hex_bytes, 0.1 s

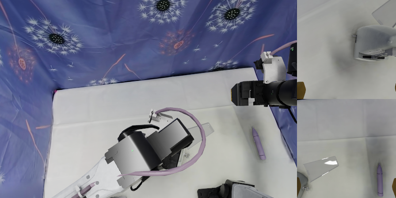R 306 495 258, -3 89 45, 100 1 5, 94. L 12 569 123, 9 94 34, 96 2 -30, 94. Camera 796, 0 90 44, 100 1 0

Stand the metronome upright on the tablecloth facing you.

8008008008008008000007E98878177E8806832000
